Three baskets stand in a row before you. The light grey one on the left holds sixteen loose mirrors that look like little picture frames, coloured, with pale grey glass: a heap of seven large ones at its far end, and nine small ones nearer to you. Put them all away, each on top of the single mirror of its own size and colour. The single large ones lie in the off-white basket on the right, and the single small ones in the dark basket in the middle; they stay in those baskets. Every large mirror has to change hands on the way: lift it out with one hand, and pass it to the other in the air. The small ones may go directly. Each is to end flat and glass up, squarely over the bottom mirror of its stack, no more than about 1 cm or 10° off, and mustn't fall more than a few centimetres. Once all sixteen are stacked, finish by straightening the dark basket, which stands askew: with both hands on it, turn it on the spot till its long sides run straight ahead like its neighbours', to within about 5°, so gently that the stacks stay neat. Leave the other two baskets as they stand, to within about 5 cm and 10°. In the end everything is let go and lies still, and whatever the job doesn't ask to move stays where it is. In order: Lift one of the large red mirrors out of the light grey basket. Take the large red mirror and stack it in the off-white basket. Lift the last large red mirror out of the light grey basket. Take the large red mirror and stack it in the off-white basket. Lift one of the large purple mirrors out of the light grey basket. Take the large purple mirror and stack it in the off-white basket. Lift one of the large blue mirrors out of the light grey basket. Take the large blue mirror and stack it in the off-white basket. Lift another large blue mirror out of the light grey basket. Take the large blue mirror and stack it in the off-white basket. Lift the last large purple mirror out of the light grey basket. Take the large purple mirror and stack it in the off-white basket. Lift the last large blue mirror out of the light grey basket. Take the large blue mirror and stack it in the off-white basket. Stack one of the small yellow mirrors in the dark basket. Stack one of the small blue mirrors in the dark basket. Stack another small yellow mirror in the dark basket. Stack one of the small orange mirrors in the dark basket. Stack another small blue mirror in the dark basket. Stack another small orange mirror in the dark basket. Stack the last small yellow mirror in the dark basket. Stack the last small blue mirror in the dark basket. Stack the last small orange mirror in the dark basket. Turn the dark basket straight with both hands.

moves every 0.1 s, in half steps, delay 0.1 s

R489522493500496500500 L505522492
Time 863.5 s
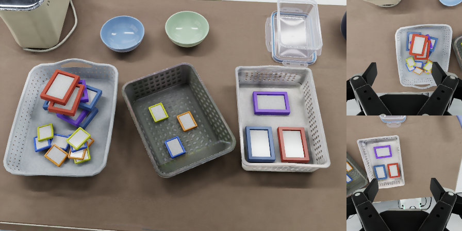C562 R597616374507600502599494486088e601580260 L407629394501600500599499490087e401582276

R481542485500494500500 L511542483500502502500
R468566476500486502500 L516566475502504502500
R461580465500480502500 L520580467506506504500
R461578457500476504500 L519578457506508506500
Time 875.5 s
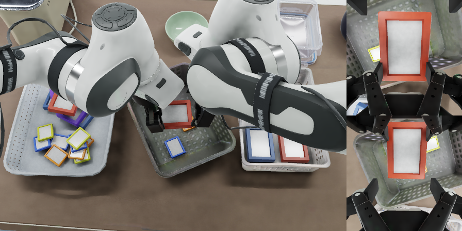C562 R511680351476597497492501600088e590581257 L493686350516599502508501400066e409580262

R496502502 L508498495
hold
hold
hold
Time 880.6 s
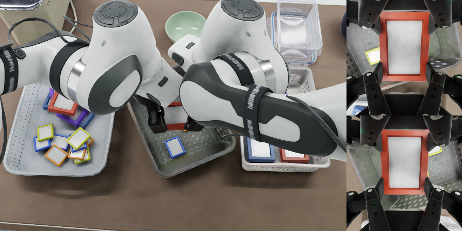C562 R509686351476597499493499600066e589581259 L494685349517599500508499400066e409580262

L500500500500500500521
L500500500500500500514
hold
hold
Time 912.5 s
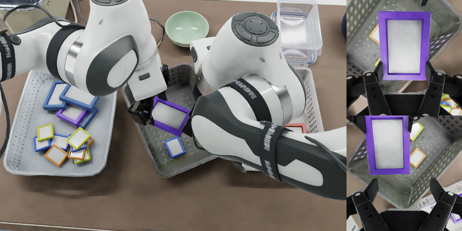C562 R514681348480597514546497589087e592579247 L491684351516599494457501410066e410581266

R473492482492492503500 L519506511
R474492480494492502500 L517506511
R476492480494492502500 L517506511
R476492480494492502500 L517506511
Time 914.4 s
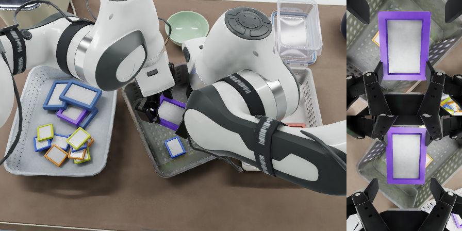C562 R510680346478597510543501590087e592579249 L494685353516598492457499410066e412581269

L496502498
L496504498
L496504498
L496502500
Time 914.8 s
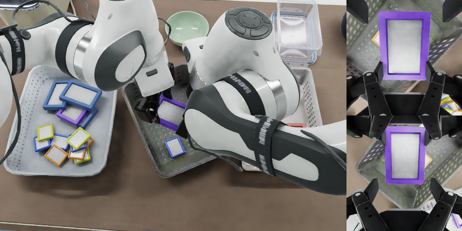C562 R510680346478597510543501590087e592579249 L494685353515598492457499410066e412581269

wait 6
R494510504502500502500
R490518507
R487524509504500506500
R485528509504500506500
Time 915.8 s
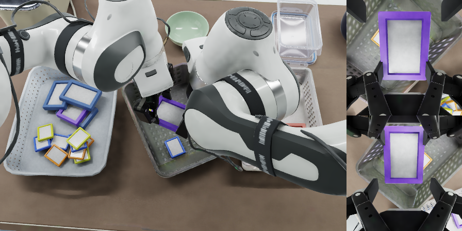C562 R510680346478597510543500590087e591579249 L493685352515598492457499409066e411581269

R484532507
R486534503
R486534501
R486534501
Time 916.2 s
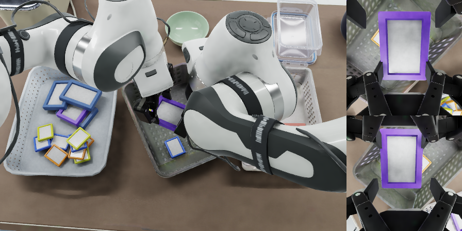C562 R509683348476597511543500590087e591579251 L493685352515598492458499409066e411581269

R486534501
R488528499
R490522499
R492518497
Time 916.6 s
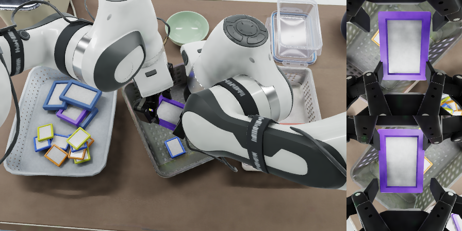C562 R508685348476596511543501590087e590580252 L493685353515598492458499409066e411581269

R492514497
R492514497
R492514497
R494512496
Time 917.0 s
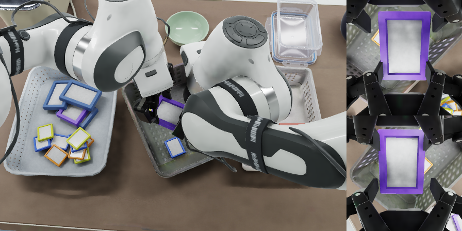C562 R507685348476596511543500590087e590580252 L493685353515598492457499409066e411581269

R496510498
R498506500
hold
hold
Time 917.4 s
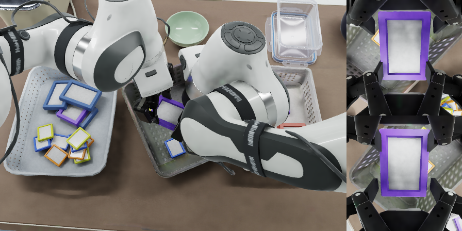C562 R507687348475596511542500591087e590580253 L493685353515599492457499410066e411581269

hold
hold
R502496502500500500463
R502494500500500500463
R502494500500500500464
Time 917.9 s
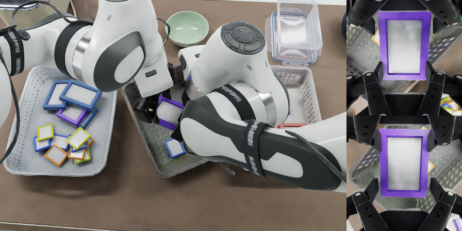C562 R507687348475596511542500591071e590580253 L493685353515599492457499410066e411581269

R502494500500500500479
R502494502500500500484
R502494502500500500484
R502494502500500500484 L502500498500500500522
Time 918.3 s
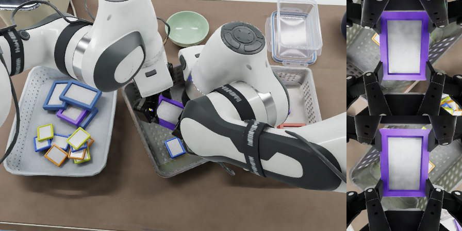C562 R507687348475596511542500591066e590580253 L493685353515599492457499410066e411581269

R502494500 L502500498500500500522
R502494500 L502500498500500500522
R502494500 L502500498500500500514
R502494500
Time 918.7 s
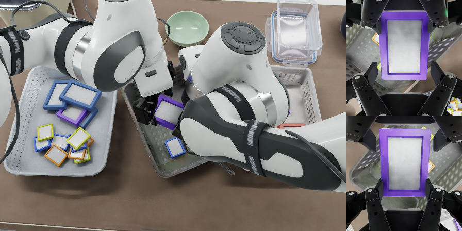C562 R507687348475596512542500591066e590580253 L493685353515599492457499410087e411581269

R502494500
R502496500
R502496498
R525500490 L488494505
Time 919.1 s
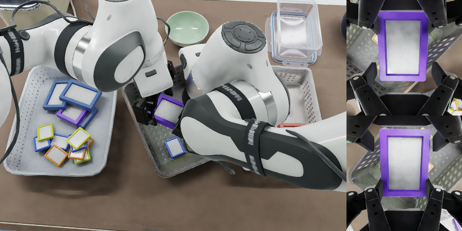C562 R507686348475596512543500590066e590580252 L493685353515599492457499410087e411581269

R547502485 L475486510
R576506491500496500490 L457484519500500502500
R594508499500490500490 L442482526500500506500
R598510503500488500490 L436484525501502508500
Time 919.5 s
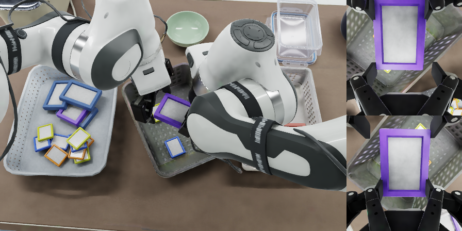C562 R514686349475596512541500591066e592579251 L490684355515599494459500409087e411581268

R597510513498488498490 L432492525501502512500
R594512521498486498490 L430498525501502516500
R588514526498486500490 L430504525501500516500
R586514530498486500490 L428508527499498518500
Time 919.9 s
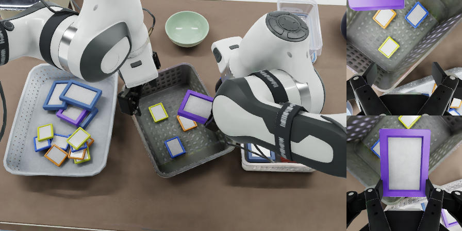C562 R528687354476597510535499594066e594579249 L481684360508600496459500409087e410581268

R588516530498484500490 L428510529499496518500
R584516530498484500490 L430514529499496518500
R583516532496484500490 L430516531499494518500
R581516534496484500490 L432520531499494520500
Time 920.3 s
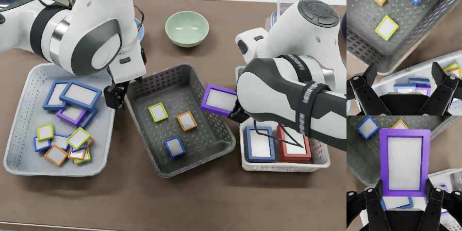C562 R542687359476597509528498596066e596579250 L471685364500600498459498409087e409581269

R577516539496484500490 L434522533499494520500
R573518545496484502490 L436526535497494520500
R574520549496484502490 L436528535497492518500
R572522551496484500490 L436530537497492518500
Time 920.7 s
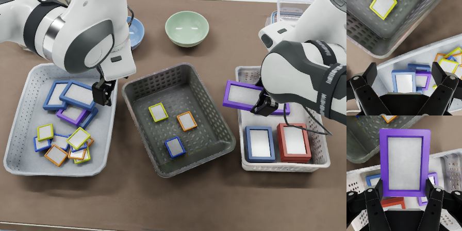C562 R555688364477597507521498598066e598579252 L461687368491600500461497408087e409581270

R572530553496484500490 L436534537497492520500
R572536555496484500490 L438538536497492520500
R572540555496484500490 L442540534497492520500
R566558551496484500490 L446546532499492520500
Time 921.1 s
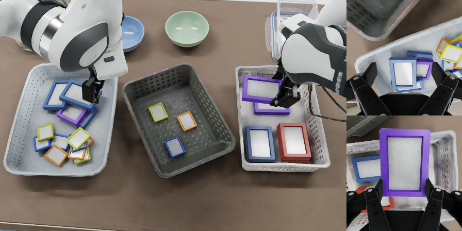C562 R567690370477597505514498599066e599580257 L452692373482598501463494407087e409582274

R557570546496484500490 L452550530499494518500
R545576539496484500490 L458550527499494516500
R530566534496488500490 L468544522499494512500
R516562529498492500490 L477542520501494508500
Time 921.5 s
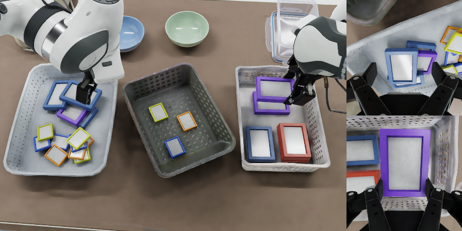C562 R576697373477597502507500600066e599582263 L445698375474596500465491407087e410583277

R506556526 L483538519500496506500
R502552522 L487534517
R501548520500496502490 L487532515
R501544518 L487528515
